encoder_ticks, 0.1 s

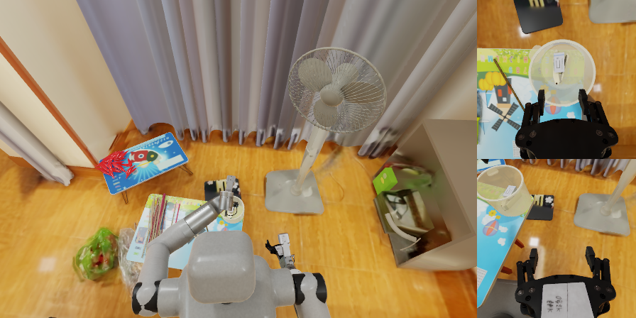R joints -57 15 1 -126 9 13 0, 264 -227 186, 81 13 -57, 16 -99 1, 70. L joints -42 8 62 -81 -105 42 77, 465 -9 190, 37 -6 -93, -16 -99 0, 50. Camera -103 -13 1482, 55 -4 -84, -5 -100 1
1396,2220,2055,609,2148,2199,2043,70,1573,2138,2756,1132,850,2529,2921,50

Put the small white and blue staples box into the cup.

1396,2220,2055,609,2148,2199,2043,70,1504,2216,2853,1027,724,2435,2954,50
